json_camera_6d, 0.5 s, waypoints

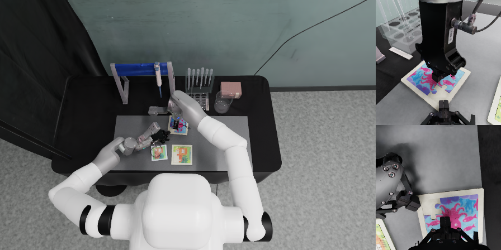R -63 3 1254, -7 37 93, 19 -91 38, 0. L -109 43 1244, 73 -28 63, 56 77 -30, 0. Camera 1186, 1 -38 -93
{"right": {"position": [-0.063, 0.003, 1.254], "rotation": [-0.980, -0.199, 0.003, 0.185, -0.907, 0.379], "gripper": 0.000}, "left": {"position": [-0.109, 0.043, 1.244], "rotation": [0.395, -0.573, -0.718, 0.564, 0.768, -0.304], "gripper": 0.000}}

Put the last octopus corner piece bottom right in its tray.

{"right": {"position": [-0.057, 0.000, 1.248], "rotation": [-0.980, -0.198, -0.004, 0.182, -0.909, 0.374], "gripper": 0.000}, "left": {"position": [-0.109, 0.043, 1.244], "rotation": [0.395, -0.573, -0.718, 0.564, 0.768, -0.303], "gripper": 0.000}}
